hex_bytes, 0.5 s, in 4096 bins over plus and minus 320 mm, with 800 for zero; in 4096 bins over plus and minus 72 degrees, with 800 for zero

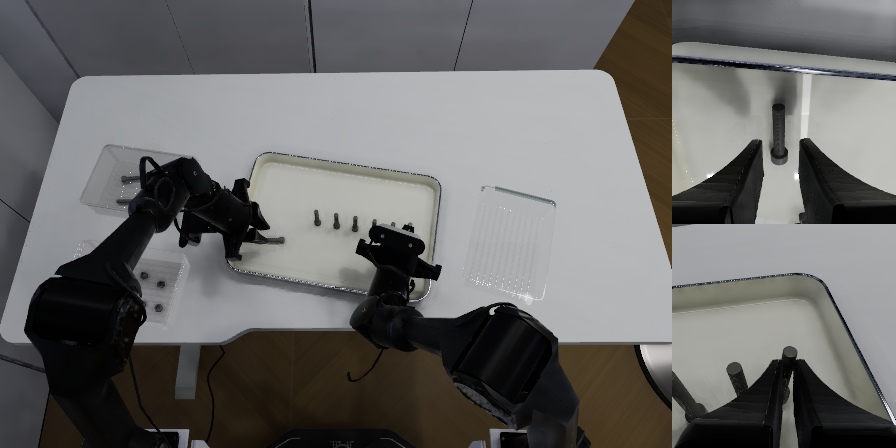R 109 824 379, 30 42 86, 94 3 -34, 6. L -155 829 385, 40 92 5, 4 -7 100, 21. Camera 869, -2 90 44, 100 2 0

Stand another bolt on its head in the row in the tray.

7FB8098037FE7FE800FFF800800800800800800C7A
